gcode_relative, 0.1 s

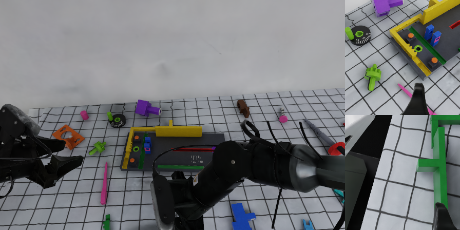R 169 63 104, -13 52 -84, 97 23 -1, 25. L 275 271 207, 59 -50 -64, -64 -77 1, 59. Camera 24 39 577, 69 2 -72, -1 -100 -4

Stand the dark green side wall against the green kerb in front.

T1 G91 G1 X0.0 Y0.0 Z0.0 A0.0 B0.0 C0.0 S25.8
T2 G91 G1 X0.0 Y0.0 Z0.0 A0.0 B0.0 C0.0 S59.9
